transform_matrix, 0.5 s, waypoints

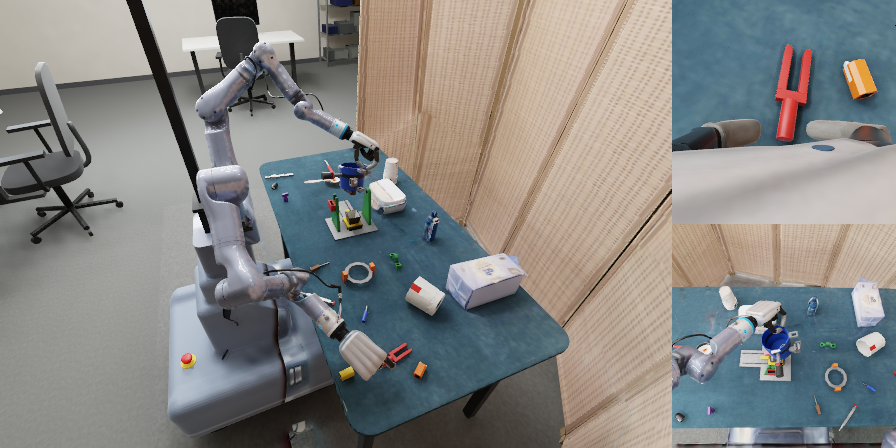R 310 -562 37, 65 17 -74, 40 -91 14, 36, tips -9 106 113, -24 137 134, -28 82 82, -48 88 81, -64 89 70. L 480 0 277, -26 -48 -84, 92 -40 -5, 2, tips -18 111 96, -2 118 131, 8 89 66, 27 85 67, 45 85 61. Camera 66 -923 873, 24 73 -65, 95 -32 -1
right matrix: 0.646 0.401 0.650 0.310 0.389 -0.905 0.171 -0.562 0.656 0.143 -0.741 0.037; gripper: 0.036; thumb: -0.009 0.106 0.113; index: -0.024 0.137 0.134; middle: -0.028 0.082 0.082; ring: -0.048 0.088 0.081; little: -0.064 0.089 0.070
left matrix: 0.311 0.915 -0.257 0.480 0.782 -0.400 -0.478 0.000 -0.540 -0.052 -0.840 0.277; gripper: 0.002; thumb: -0.018 0.111 0.096; index: -0.002 0.118 0.131; middle: 0.008 0.089 0.066; ring: 0.027 0.085 0.067; little: 0.045 0.085 0.061

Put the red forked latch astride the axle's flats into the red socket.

right matrix: 0.653 0.393 0.648 0.310 0.382 -0.909 0.166 -0.565 0.654 0.139 -0.744 0.035; gripper: 0.033
left matrix: 0.474 0.870 -0.136 0.472 0.836 -0.493 -0.241 0.011 -0.277 0.000 -0.961 0.240; gripper: 0.000
